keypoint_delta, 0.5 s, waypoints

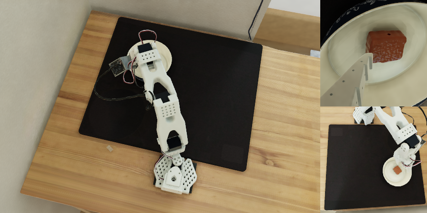R -50 795 477, -9 95 31, -45 -31 83, 44. Camera 853, 0 92 39, 100 0 0

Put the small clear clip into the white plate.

R434439398490493520456508439
